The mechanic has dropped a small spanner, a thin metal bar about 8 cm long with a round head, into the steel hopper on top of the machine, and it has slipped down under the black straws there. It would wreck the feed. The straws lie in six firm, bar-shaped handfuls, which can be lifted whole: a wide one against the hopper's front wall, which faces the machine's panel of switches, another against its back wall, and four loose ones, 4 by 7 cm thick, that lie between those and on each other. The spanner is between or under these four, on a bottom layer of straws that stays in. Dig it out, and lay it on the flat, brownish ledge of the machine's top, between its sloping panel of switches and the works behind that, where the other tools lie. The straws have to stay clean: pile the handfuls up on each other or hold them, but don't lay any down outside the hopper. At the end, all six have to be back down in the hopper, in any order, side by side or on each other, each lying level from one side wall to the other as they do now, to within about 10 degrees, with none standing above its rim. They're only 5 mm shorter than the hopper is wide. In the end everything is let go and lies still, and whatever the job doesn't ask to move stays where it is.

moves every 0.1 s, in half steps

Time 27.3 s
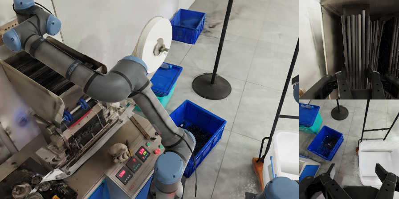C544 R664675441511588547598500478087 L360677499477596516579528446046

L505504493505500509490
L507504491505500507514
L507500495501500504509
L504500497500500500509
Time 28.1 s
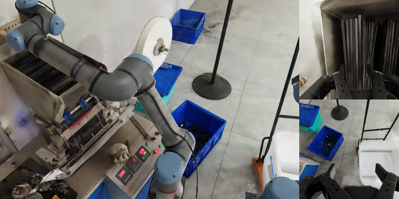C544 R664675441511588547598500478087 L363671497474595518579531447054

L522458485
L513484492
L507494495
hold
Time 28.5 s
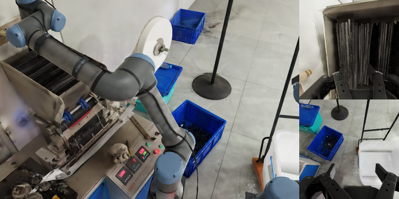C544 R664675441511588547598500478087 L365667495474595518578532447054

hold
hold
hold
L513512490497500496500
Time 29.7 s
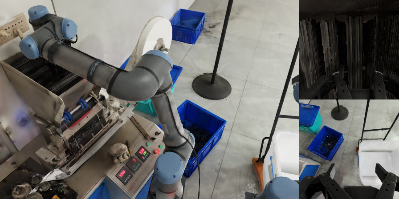C544 R664675441511588547598500478087 L393685475500600500583500444054

hold
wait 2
L500512502
L500526502
L500534500
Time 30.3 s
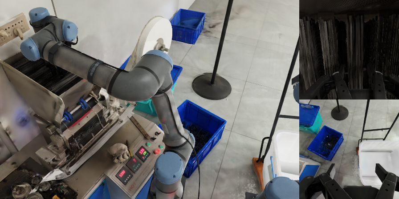C544 R664675441511588547598500478087 L393688476500600500583500444054

L500532500
L500530500
L500526500
L502514500
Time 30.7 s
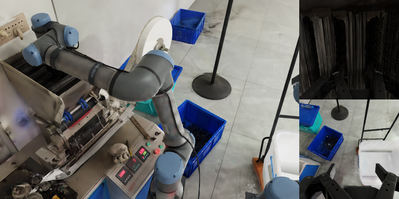C544 R664675441511588547598500478087 L393693476500600500583500444054

L500504500
L500500500500500500460
L500500500500500500460
L500500500500500500460
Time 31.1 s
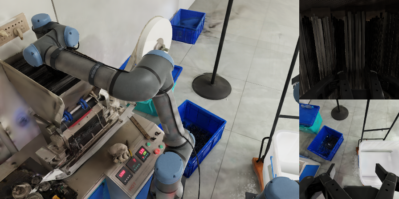C544 R664675441511588547598500478087 L394694476500600500583500444038

L500500500500500500462
L500500500500500500463
L500500500500500500463
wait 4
L500462500
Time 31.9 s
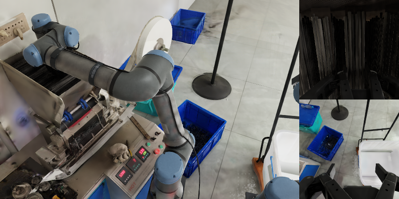C544 R664675441511588547598500478087 L394693476500600500583500444038

L500422500
L498394500
L498400500
L498438500
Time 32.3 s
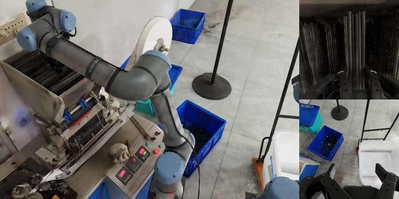C544 R664675441511588547598500478087 L394676476500600500583500444038

L498476500
hold
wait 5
L469500520504500502490
L403502566513500512490
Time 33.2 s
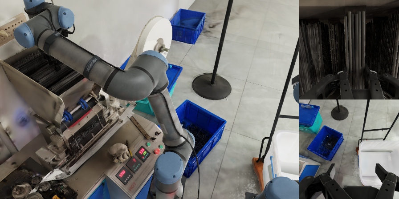C544 R664675441511588547598500478087 L390674478499600501583502444038

L348504604522500521490
L363508596522500519490
L429506552511500509490
L482500516
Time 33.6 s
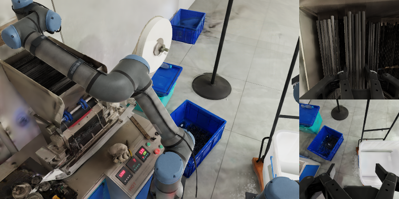C544 R664675441511588547598500478087 L370676492490599512582515445038

hold
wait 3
L498506504
L495514505502502502490
L495512505
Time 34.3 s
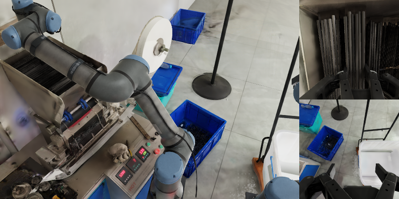C544 R664675441511588547598500478087 L369677492489599512582516444038

L500504502
L504494499500500500514
L506496497500500500511
L506496497500500500511
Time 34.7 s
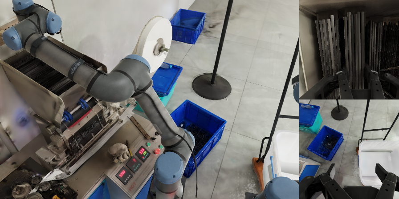C544 R664675441511588547598500478087 L370677492489599512581516444046

L504496499500500500507
L507468495
L511440491500500504500
L520438482500494504500
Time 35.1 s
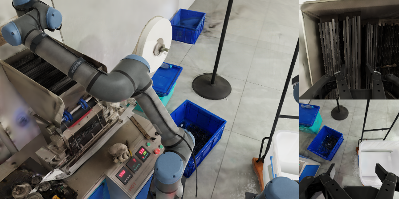C544 R664675441511588547598500478087 L371672491489599512581516444049

L530456473498488502500
L538460469498482500481
L538460467498482500481
L525474479500490500482
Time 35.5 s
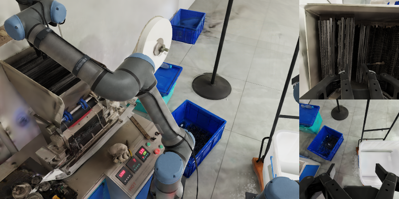C544 R664675441511588547598500478087 L376665487487599509586516452033

L511488489
hold
hold
hold
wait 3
